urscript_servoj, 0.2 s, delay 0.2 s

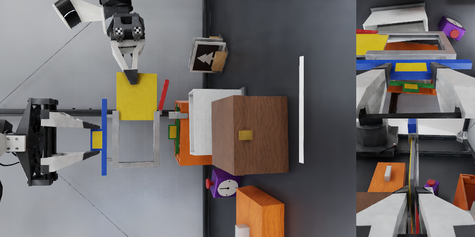R joints -41 -3 47 -56 -50 34, 172 -64 227, 1 99 -13, 100 -1 5, 4. L joints 22 19 -36 1 107 112, 166 53 303, 1 1 -100, 1 100 1, 40. Camera -297 11 227, 98 1 -17, -17 0 -98
servoj([-0.7162, -0.0540, 0.8119, -0.9737, -0.8687, 0.5976]) # right
rq_move(238) # right
servoj([0.3776, 0.3330, -0.6232, 0.0104, 1.8603, 1.9628]) # left
rq_move(88) # left

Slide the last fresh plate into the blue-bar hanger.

servoj([-0.6809, -0.0146, 0.7588, -0.9532, -0.8425, 0.5898]) # right
rq_move(255) # right
servoj([0.3776, 0.3330, -0.6230, 0.0103, 1.8590, 1.9628]) # left
rq_move(255) # left
